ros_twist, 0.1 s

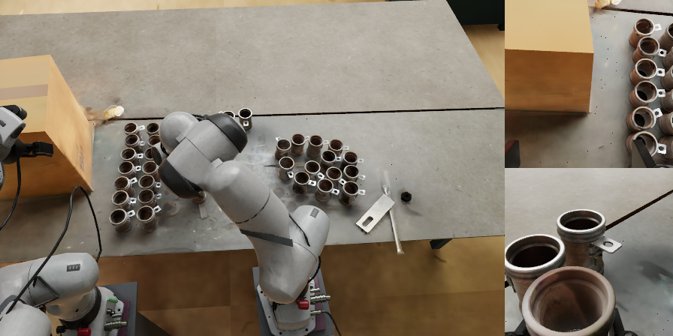R 617 -159 52, 57 -67 -47, -77 -64 -1, 57. L 346 370 383, 46 1 -89, 3 -100 1, 88. Camera -279 -165 1193, 53 -6 -84, -12 -99 0

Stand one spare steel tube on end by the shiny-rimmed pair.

right_twist: {linear: {x: 0.000, y: 0.000, z: -0.026}, angular: {x: 0.00, y: 0.00, z: 0.00}}
right_gripper: {position: 0.018}
left_twist: {linear: {x: 0.000, y: 0.000, z: 0.000}, angular: {x: 0.00, y: 0.00, z: 0.00}}
left_gripper: {position: 0.088}
